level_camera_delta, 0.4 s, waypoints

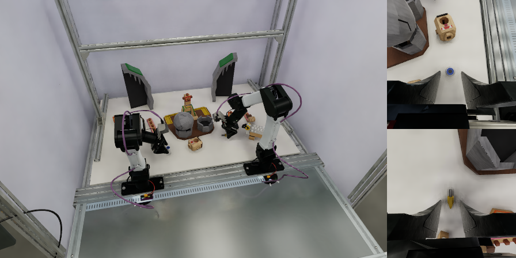R 191 979 994, -51 86 -3, -8 -1 100, 46. L -146 945 860, 85 50 16, 19 -1 -98, 54. Camera 999, 0 69 73, 100 0 0

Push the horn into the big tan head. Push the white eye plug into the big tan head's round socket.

R500500500500500500454 L500499500500499500446
